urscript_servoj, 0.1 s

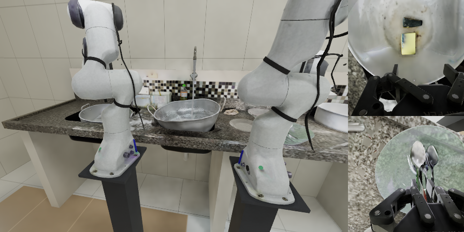R joints -2 -12 -39 -156 -13 146 -51, 308 -554 310, 0 0 -100, -34 94 0, 25. L joints 35 21 1 -117 -4 139 139, 495 657 305, 5 -1 -100, 98 -19 5, 88. Camera -538 -53 628, 91 17 -37, 18 -98 0
servoj([-0.0356, -0.2043, -0.6872, -2.7217, -0.2252, 2.5507, -0.8875]) # right
rq_move(182) # right
servoj([0.6175, 0.3588, 0.0144, -2.0341, -0.0748, 2.4246, 2.4341]) # left
rq_move(0) # left

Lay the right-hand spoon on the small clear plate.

servoj([-0.0004, -0.1284, -0.7042, -2.7312, -0.1580, 2.6195, -0.9408]) # right
